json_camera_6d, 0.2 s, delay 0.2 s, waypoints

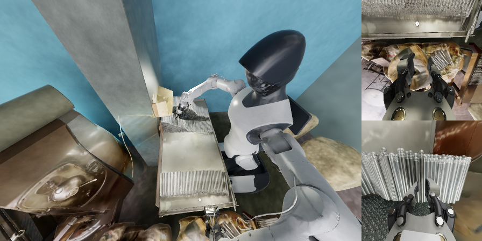R -57 -24 1111, -47 76 45, -85 -25 -46, 17. L 170 561 599, -3 30 95, 100 -7 5, 29. Camera 1009, -1 -64 -77
{"right": {"position": [-0.057, -0.024, 1.111], "rotation": [0.240, 0.602, -0.762, -0.851, -0.247, -0.463], "gripper": 0.017}, "left": {"position": [0.170, 0.561, 0.599], "rotation": [-0.082, -0.951, 0.299, 0.996, -0.069, 0.055], "gripper": 0.029}}

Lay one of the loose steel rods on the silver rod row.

{"right": {"position": [-0.059, -0.021, 1.112], "rotation": [0.242, 0.592, -0.769, -0.854, -0.246, -0.458], "gripper": 0.009}, "left": {"position": [0.169, 0.561, 0.599], "rotation": [-0.081, -0.952, 0.296, 0.996, -0.067, 0.056], "gripper": 0.030}}
